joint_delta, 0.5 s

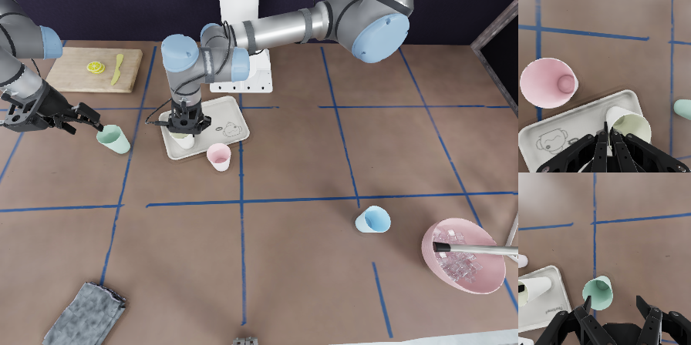R joints 49 -98 111 -61 126 57, 385 -475 118, 0 14 -99, -2 -99 -14, 88. L joints -21 -157 -65 -101 -106 -77, 372 -170 74, 0 -14 -99, -2 -99 14, 6. Camera 807 3 704, -40 7 -91, 6 100 5

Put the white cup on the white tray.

R485501485522490513460 L501500500500500499540
